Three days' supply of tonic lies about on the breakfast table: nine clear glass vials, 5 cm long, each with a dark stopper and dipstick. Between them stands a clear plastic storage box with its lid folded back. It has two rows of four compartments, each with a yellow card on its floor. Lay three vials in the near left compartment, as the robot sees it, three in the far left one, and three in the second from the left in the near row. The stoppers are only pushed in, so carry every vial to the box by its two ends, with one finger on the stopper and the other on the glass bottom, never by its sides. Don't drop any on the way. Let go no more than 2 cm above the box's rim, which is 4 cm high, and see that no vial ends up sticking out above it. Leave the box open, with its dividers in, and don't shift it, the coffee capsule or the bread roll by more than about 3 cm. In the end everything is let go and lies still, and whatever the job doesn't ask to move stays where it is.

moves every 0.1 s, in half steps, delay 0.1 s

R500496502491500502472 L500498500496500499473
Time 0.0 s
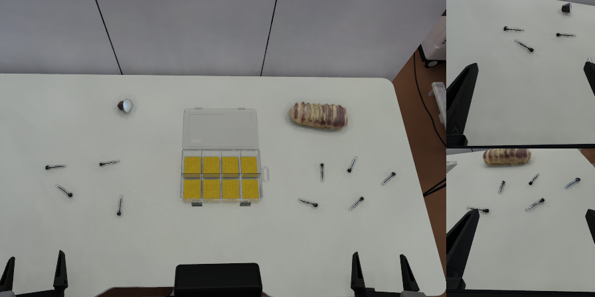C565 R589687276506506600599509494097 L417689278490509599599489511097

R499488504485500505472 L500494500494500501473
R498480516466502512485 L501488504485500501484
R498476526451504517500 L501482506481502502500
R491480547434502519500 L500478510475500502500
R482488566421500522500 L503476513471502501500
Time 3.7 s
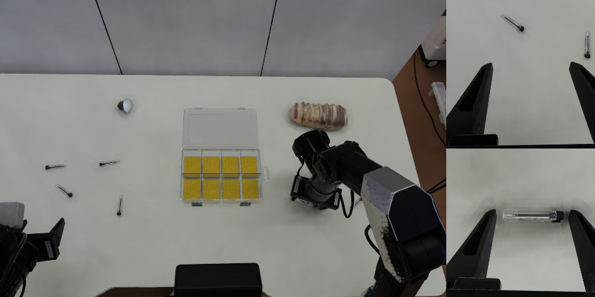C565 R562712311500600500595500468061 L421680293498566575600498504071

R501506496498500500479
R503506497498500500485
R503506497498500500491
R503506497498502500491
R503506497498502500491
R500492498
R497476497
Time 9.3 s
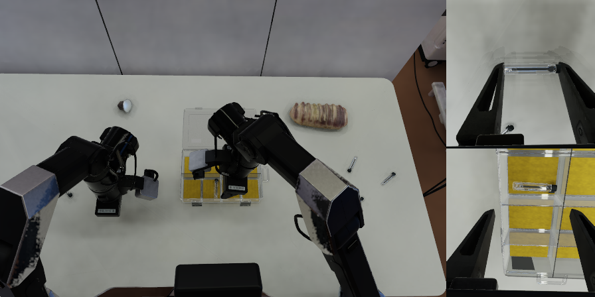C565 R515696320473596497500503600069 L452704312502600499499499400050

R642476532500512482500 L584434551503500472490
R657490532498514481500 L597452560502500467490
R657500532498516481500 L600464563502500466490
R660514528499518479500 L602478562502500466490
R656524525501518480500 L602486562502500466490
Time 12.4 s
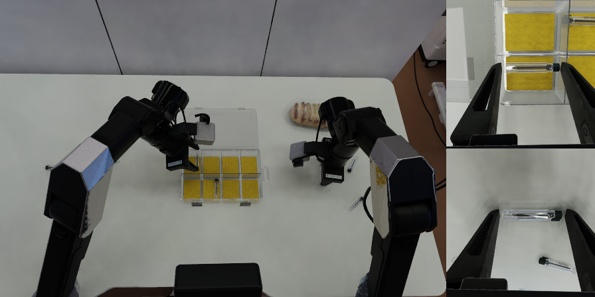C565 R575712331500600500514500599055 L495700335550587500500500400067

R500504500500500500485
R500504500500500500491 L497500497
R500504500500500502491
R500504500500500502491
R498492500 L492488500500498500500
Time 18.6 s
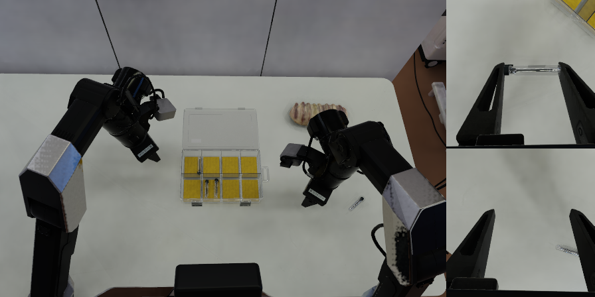C565 R567696312491600498560507579069 L473693336531595503545488411049

R629530486499538485500 L563506497519560488490
R612536488498532489500 L557512495517552490490
R583538489499522494500 L548516499514540491490
R562540490499516496500 L540518497509528496490
R537530492499510498500 L526518496502516499490
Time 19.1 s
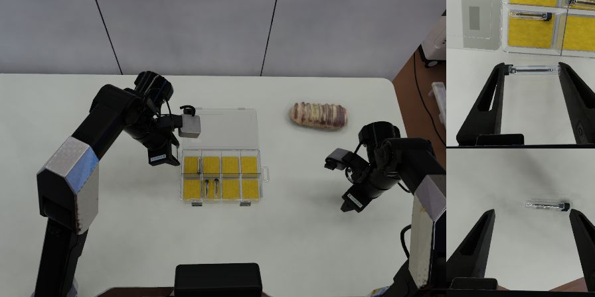C565 R589704310499600500576501565069 L486695336540592501503500400049

R520520494 L517518498500506500490
R509510498 L508506502
R506506499 L502502499
R504504499
R504504499
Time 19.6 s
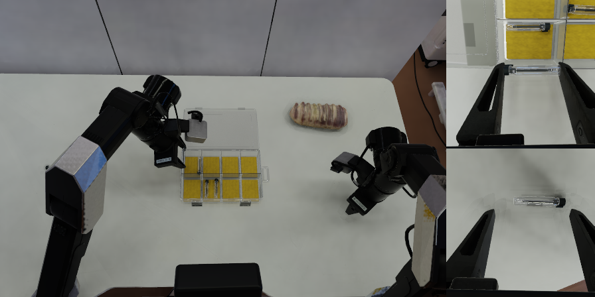C565 R591706309499600500577500564069 L488697335540592500501500400049

R502502499
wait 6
R503512503 L502506500
R505524503500502500500 L504512499
R506528501 L505516497
R506526501498504501500 L503514497
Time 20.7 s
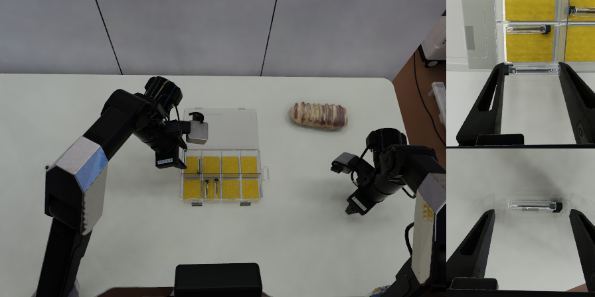C565 R592710310500600500578500563069 L489699335540591500500500400049

R504520501498504500496 L500510498
R502516499 L500506498
R500508498500502500486 L500502498498500500521
R498504500500500502488 L500502500498500500521
R498502500500500502480 L500502500500500500515
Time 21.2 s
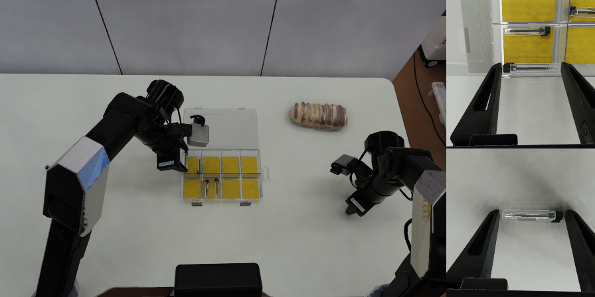C565 R593712310500600499579501562055 L489700335540592500500500400067

R500500500500500500485
R500500500500500500491
R498500500500500500491
R500500500500500500491
R496486499 L494488501
R492470500 L488476499500498500500
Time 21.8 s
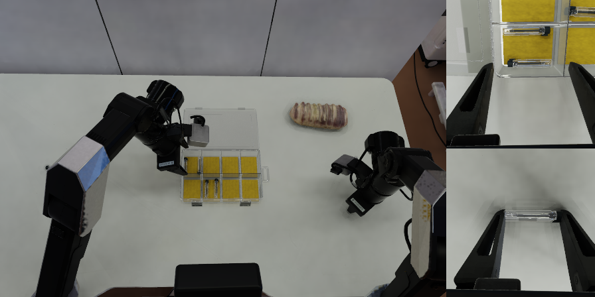C565 R593712310500600499579501562049 L488700334540592499500499400069

R464448504501494502490 L460466495497488503500
R439432512505486505490 L434462490492480508500
R401432517506472510490 L407466486488468514500
R376438520507464512490 L395476485488460516500
R362452518507458514490 L388486479488458518500
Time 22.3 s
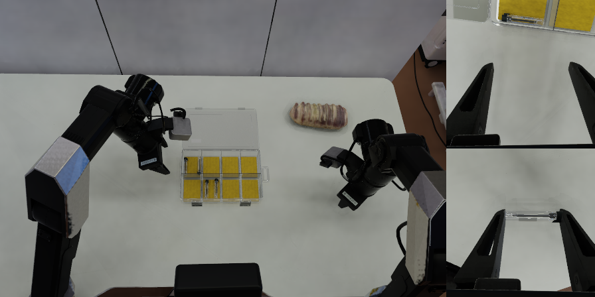C565 R578699312494600499571505571049 L472693332532595500520493402069

R358464515506454516490 L388492477487458520500
R355478513505452515490 L389500475487456520500
R355484513505454515490 L389504475488454518500
R353492512507454514490 L389508475489456518500
R356496511509454514490 L390514478493456519500
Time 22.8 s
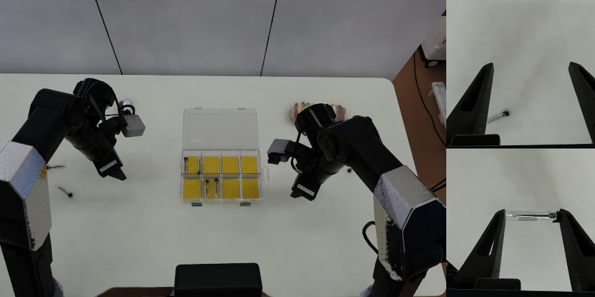C565 R546692316481598501541507591049 L445693326516599499557490418069

R354504508509454514490 L392522478496456518500
R354508508509456514490 L393528476496456518500
R367516505507462512490 L405534477497462514500
R384524505506468510490 L418540480497470512500
R411528501503476505490 L442540484498480508500
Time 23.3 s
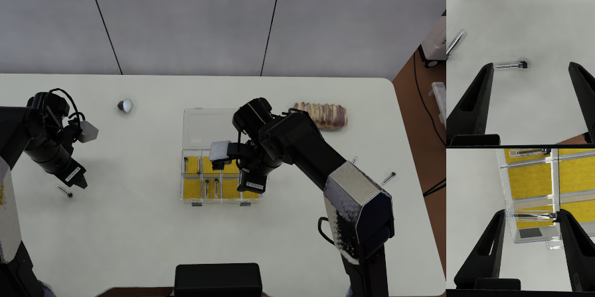C565 R515692320468595502509501600049 L421700322502600500581499442069

R430532502501484502490 L460540488499488504500
R455528499500490500490 L479528493
R474520498 L489518495
R488510497 L494508499
R494502499 L496502499
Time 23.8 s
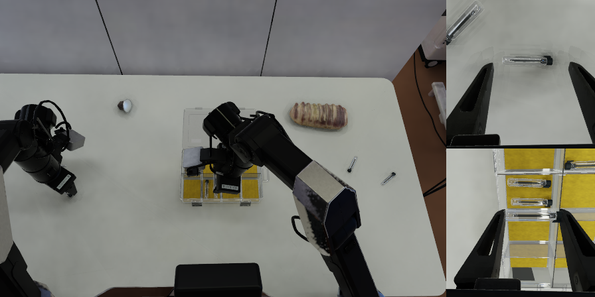C565 R506697320467594500502501600049 L416706321500600500585500447069

R497498497
R497498497
R497498497
R496498499
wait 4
R498506501 L497512497500504500500
R496514501 L495524495500506500500
R494518501 L494528490498504500500
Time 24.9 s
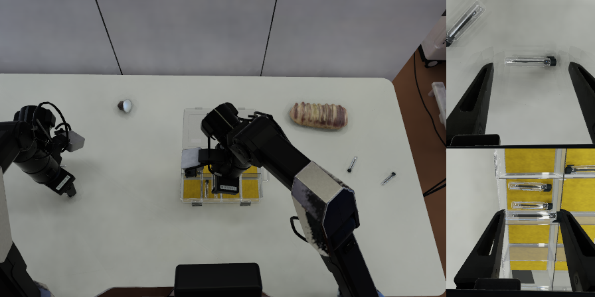C565 R505697321466594501502500600049 L415708320500600500583500445069

R494518499 L496524491498504500500
R496512499 L497518495498504500495
R498510500 L499512498
R500508498500500500521 L500508500500500500486
R500506498500500500521 L500506498500500500488
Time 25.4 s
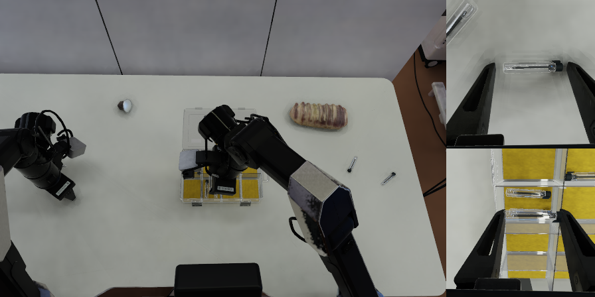C565 R503700321466594500501500600055 L414712319500600500582500442061

R503502497498500500514 L500502498500500500479
L502502500500500500485
L502502500500500500491
L502500500500500500491
L500500500500500500491
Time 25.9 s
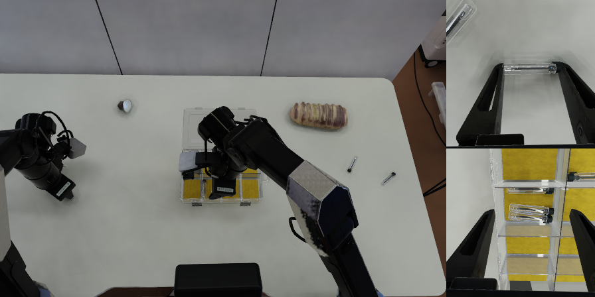C565 R504701320467594500501500600069 L414712319500600500582500442050

R510486502 L502486500
R518474504 L506474501
R549464512500506498500 L529450509501506496490
R579462521499512494500 L552434515501512494490
R615464528496520491500 L583434524505526487490
R633472530495526488500 L603442527506536483490
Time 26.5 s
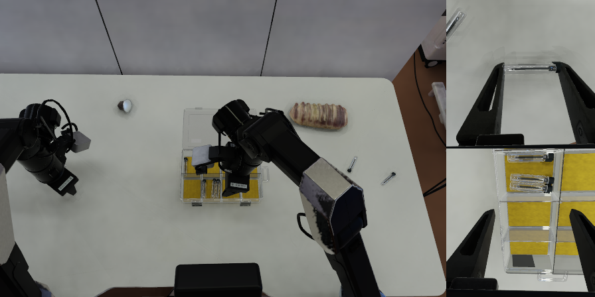C565 R516695322470596498506504600069 L423701321505600499577496436049

R646480533495530485500 L611458527507542481490
R649486532495530485500 L615468528507544481490
R649494532495530485500 L615476526507544481490
R649500530495530485500 L615480526509544480490
R649508530495530485500 L616486524511542478490
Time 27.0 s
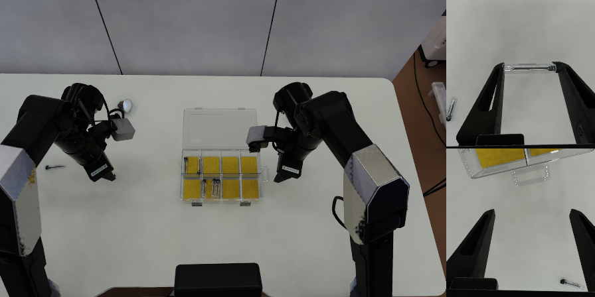C565 R549693328484599499527505596069 L451694327522598500547490412049

R650512528495532485500 L616490524511542478490
R648522525497532485500 L618496524513542480490
R648530525497530485500 L618502524515542481490
R631536521497526487500 L606508519514536483490
R613542519498522491500 L594512519514528485490
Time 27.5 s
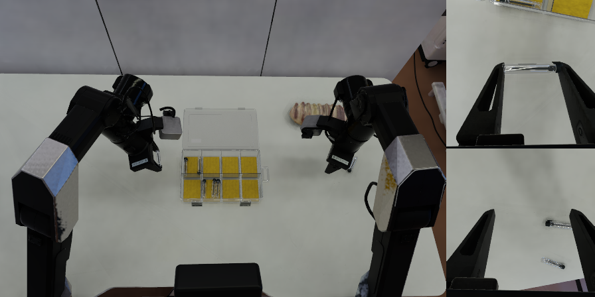C565 R582697334497600501548501588069 L478693332538593500512495401049

R582550511497514495500 L572516515509520488490
R562550507497510497500 L557518512506514491490
R536536503497506497500 L533514508503508497490
R518524500 L519510505
R506512499 L510502502
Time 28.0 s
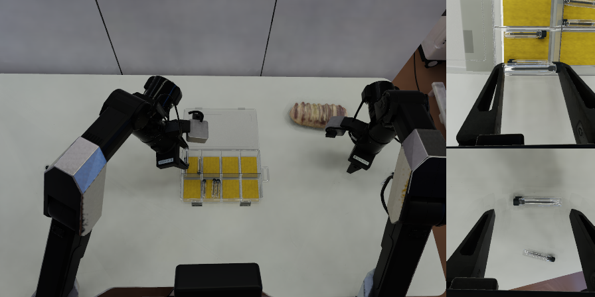C565 R594705336500600500554500584069 L490697335543590500501499400049

R504508499 L504498499
R504506501 L504498499
R502504500
R502504500
R502504500
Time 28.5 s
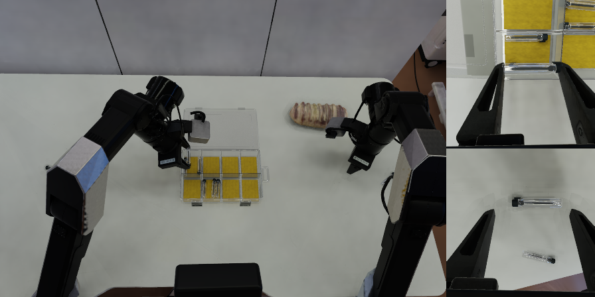C565 R594706336500600500554501584069 L490697335543590500501499400049

R502504500
hold
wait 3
R504512501 L502506500
R508524502 L506512501
R508528500 L506514499
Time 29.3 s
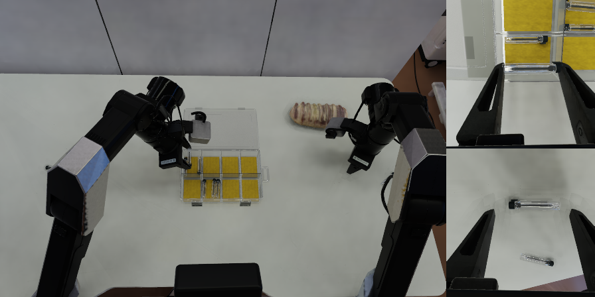C565 R595708337500600500553500585069 L491698335543590500500500400049

R506526499 L506514499500502500490
R504520499500502502496 L504510499
R502514499 L502506500
R500506498498500500486 L500504500500500500521
R499502498498500500488 L500502500500500500521
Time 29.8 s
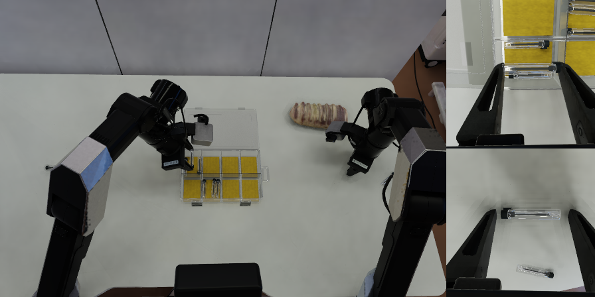C565 R596712337500600500554500584060 L492700335544590500500500400055

R498502500500500500480 L500502500500500500515
R498502500500500500485
R496500499500500502491
R498500500500500500491
R500500500500500500491
R494486499 L492488498
R492472498 L484474498500498502500
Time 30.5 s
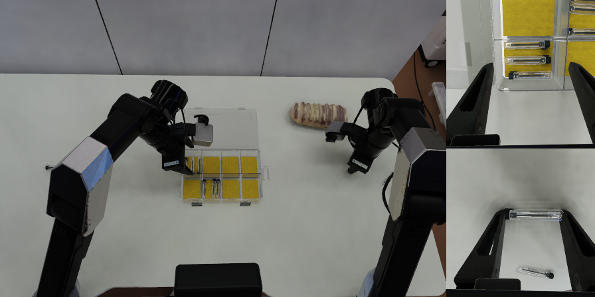C565 R596712337500600499554501584049 L492700335543590499500499400069

R466452494501496502490 L456466502493484504500
R439436496503494505490 L430462508488470507500
R401434491504486509490 L403472510483454512500
R377438489507478514490 L395476508482444516500
R363450481506474518490 L390484502481442518500
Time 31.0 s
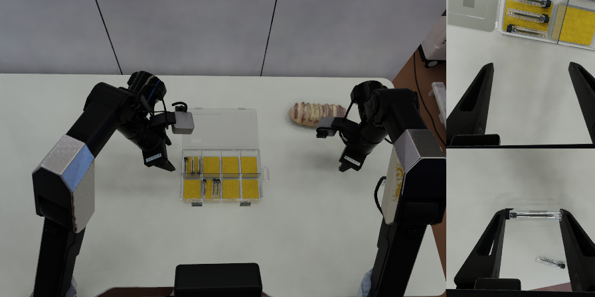C565 R581702334494600497549506587049 L475693335536593500529488405069

R361456481506474518490 L391492501481442518500
R359464479508474516490 L391498501482440516500
R358470476508472518490 L393500501482440516500
R354474473508472518490 L391504499484438517500
R356478476510472519490 L393506501488438518500
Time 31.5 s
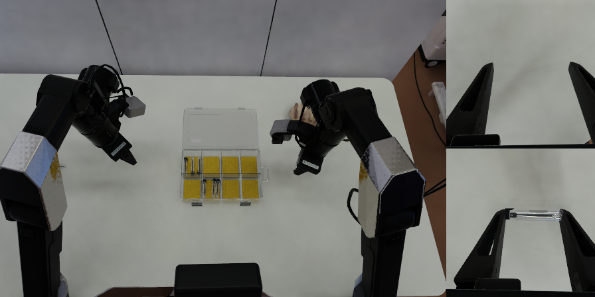C565 R549695329479598498531509595049 L449693335522598499575483436069

R354486475510472519490 L391510501489438518500
R356490474510474519490 L393514501490440516500
R354500473508474518490 L393522501492440517500
R355504471508474518490 L391526501494438517500
R368512475506476516490 L404532498497448514500
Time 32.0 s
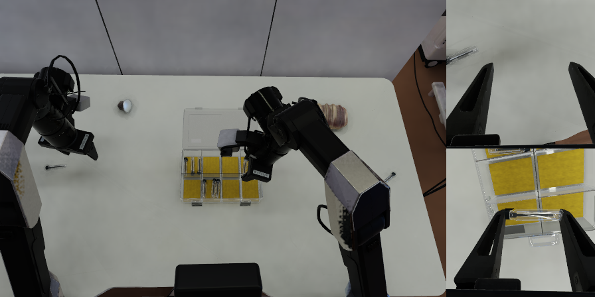C565 R517692325463593501512504599049 L423697335506600500599494486069

R385516474507480512490 L414536498497458512500
R412522481504486507490 L435538497498472508500
R430522483503490505490 L451540499499482504500
R455518489501494502490 L472530495498490501500
R475514494 L486518497
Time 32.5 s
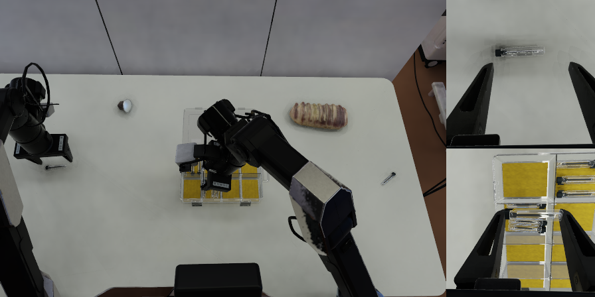C565 R498696321457590500502501600049 L409705335501600500600499509069

R488506497 L494510499
R494500501 L496504499
R496498501
R496496499
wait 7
R498506500 L498512500
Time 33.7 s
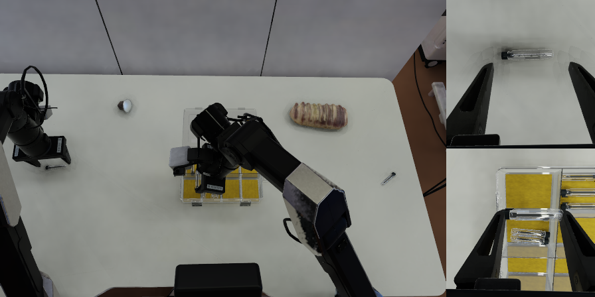C565 R496697320457590500501501600049 L408706335501600500600500509069

R498512500 L496526499502498500500
R499516498500502500490 L497528495
R499514496 L498524493498496500500
R499506496 L499514498500498500495
L500512500500500500495
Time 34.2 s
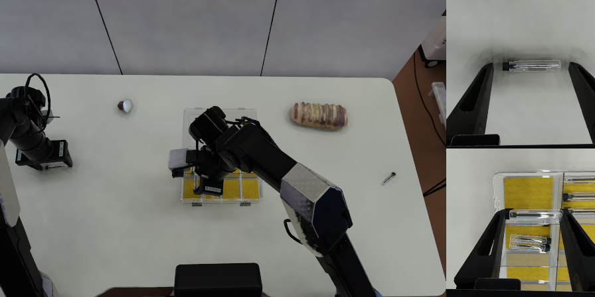C565 R495700320457590500502501600049 L407712335500600500599500511068

R502500500500500500521 L500508498500500500486
R502500500500500500521 L500504498500500500488
R502500500500500500514 L500502498498500500479
L500502500498500500484
L500500500500500500491
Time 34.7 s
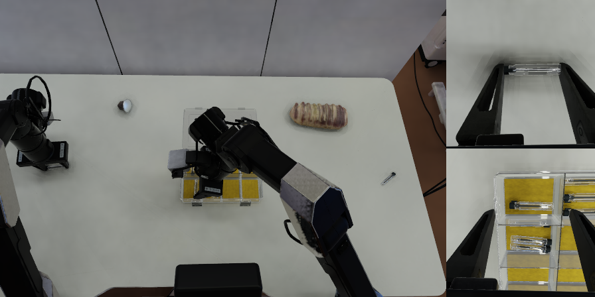C565 R495700320456590500502501600069 L407712335500600500599500511050

L500500500500500500491
L500500500500500500491
R510488500 L502488500
R518476500 L506474499
R553468502497508497500 L528454496500510498490
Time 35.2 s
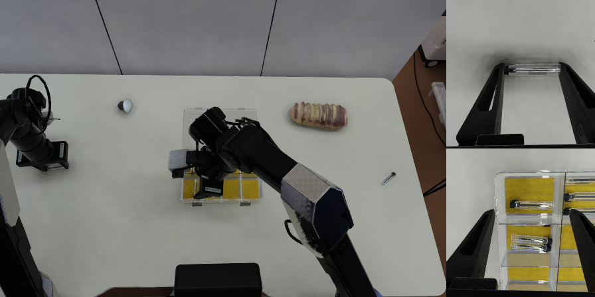C565 R496699320457590499501502600069 L407711334501600499599500512050

R584464510495514495500 L547440495502520499490
R618466512492520490500 L572438491505538495490
R639468513493526488500 L587444488504550491490
R649476513491530486500 L594458484503554488490
R651478514491532486500 L594466486505556489490
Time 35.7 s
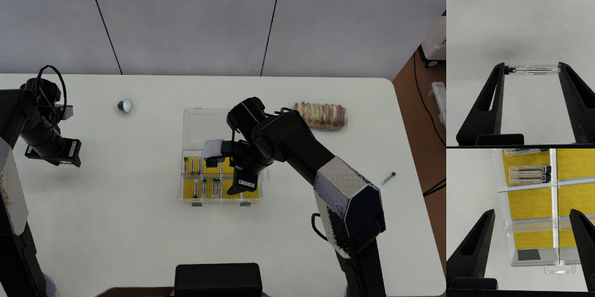C565 R522694321465594498517508598069 L424699331506600499598494480049

R651484514493534486500 L592474483507556489490
R651490514494534484500 L594476484507556489490
R651494512494534484500 L593482481509556490490
R650498511493536486500 L592484483509558490490
R650504509494536484500 L593488481511558488490
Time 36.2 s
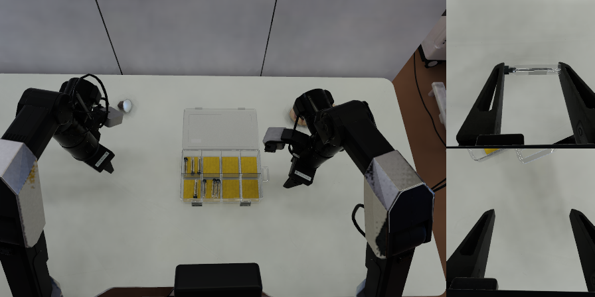C565 R556693324478598499542510590069 L446694327515599500575489435049

R652508508494536484500 L593490481511558488490
R650512507495536485500 L593494481511556488490
R650516507495536485500 L595496482513556489490
R649522507495534486500 L597500482515556489490
R649530505495534486500 L597504480515556489490
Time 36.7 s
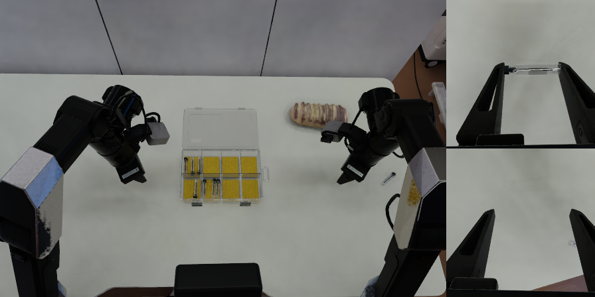C565 R589695325492600500564505576069 L468693323524597500533492406049

R634538506497530489500 L589508482513548491490
R616544503498526491500 L578510484510540492490
R586546500497518495500 L562514488508530494490
R564546499495512497500 L552518490507522496490
R538534497496506499500 L532514493503512497490
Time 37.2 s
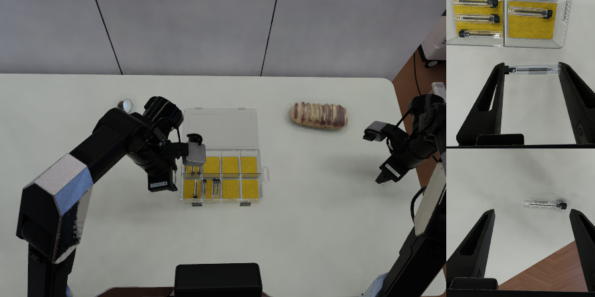C565 R613703327500600501577500564069 L486695321530595501502500400049

R519526496 L516512492
R507514498 L507508496
R504508499 L503504497
R502504499
R502504499
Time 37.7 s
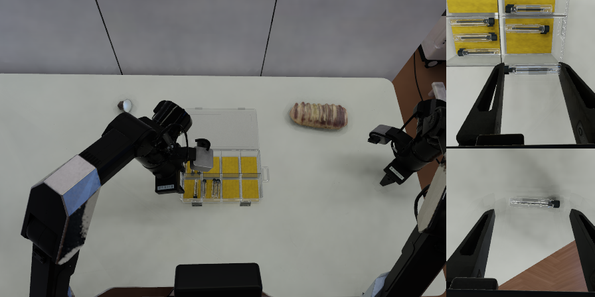C565 R616706327500600500577500564069 L487697320531595500500500400049

R502504500
R502504500
R502504499
R500502498
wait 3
R502512500500504500500 L502508500
R504526499500508500500 L504516501
R505528497498508500500 L504518499
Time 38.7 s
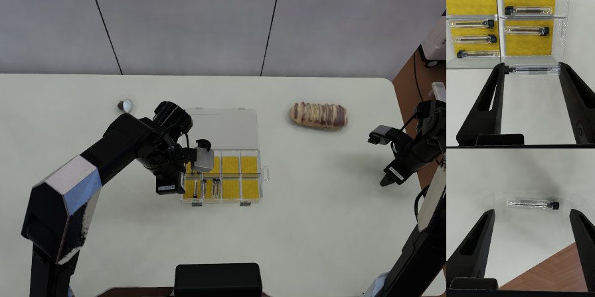C565 R616708327500600501579500562069 L488698320531595500499500400049

R505524495498508501500 L505516497
R502518499500504500496 L502512499
R502514499 L502510499
R500508498498502500486 L500506500500498500521
R500502500500502500488 L500504500500498502521
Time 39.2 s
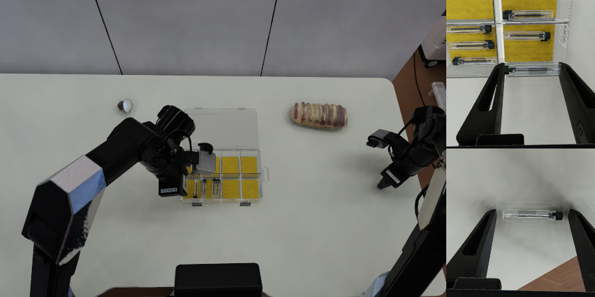C565 R617712326500600500581500559060 L489701319531595500499500400055

R500502500500500500480 L498500500500500502515
R500500500500500500485
R500500500500500500491
R500500500500500500491
R500500500500500500491
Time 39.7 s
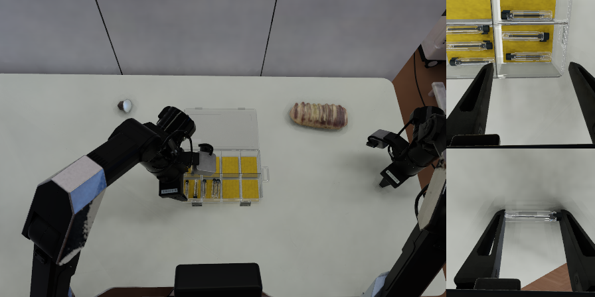C565 R617712326500600500581501559049 L489701319531595499500500400070

R494486501 L496490501
R490470500 L494480501
R459450500501494502490 L471466499500494500500
R430438502503488505490 L450460494498490500500
R391436501504478509490 L422460492496480499500
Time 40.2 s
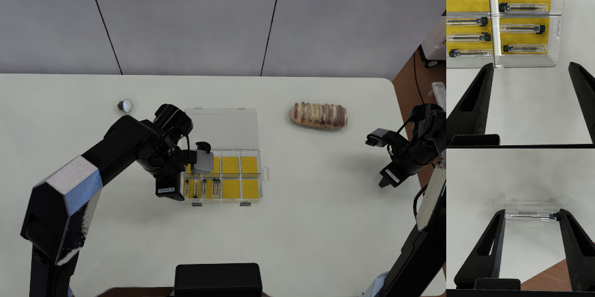C565 R611707325498600497580504560049 L484696318530595499503498400070

R366440501507470512490 L406470488494476499500
R350450499507466514490 L397482485492474500500
R347456496508464516490 L397488484490472500500
R347464496508462516490 L397494482490472500500
R348470492509462514490 L396496481492472500500
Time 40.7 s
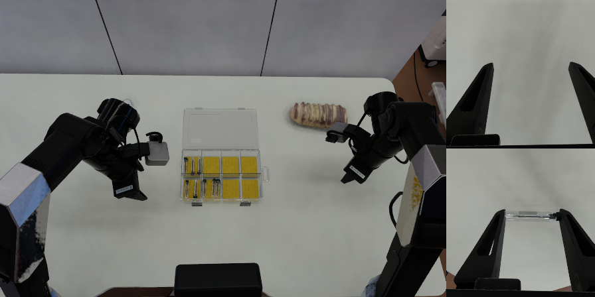C565 R579697324485599498562511577049 L461691316531595500524492403070

R344476491510462517490 L407498484492476500500
R342480491510462517490 L419500487492478500500
R344482491512462517490 L437502489494484501500
R342486489512462517490 L449502490496488499500
R343496487510462517490 L469500493498494500500
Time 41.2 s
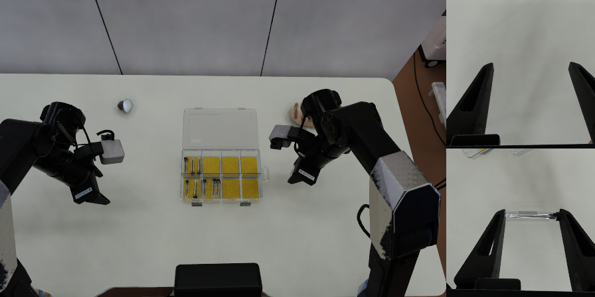C565 R544692323471596501537511592049 L443691313530595500538488409070

R343500487510462517490 L481500493
R343506487511464515490 L493502496
R343512487513466515490 L497500495
R357518486511470515490
R374522484508474510490
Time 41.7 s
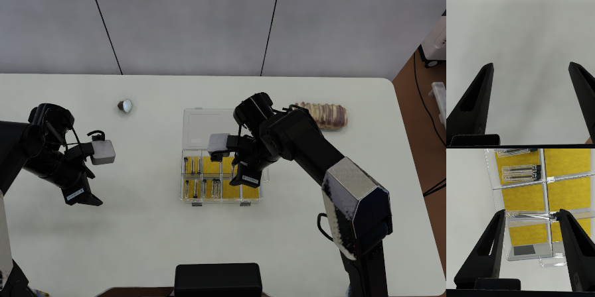C565 R510692322457590502511503599049 L441691313530595500540487409070

R402524487505482505490
R420528489503488505490
R450526492500494502490
R472518495
R486508497
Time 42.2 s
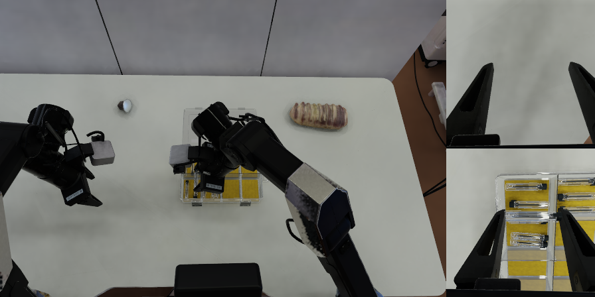C565 R494696321454589500502501600049 L441691312530595500540487409070

R492502498
R496500499
hold
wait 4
R497506497
R495514497
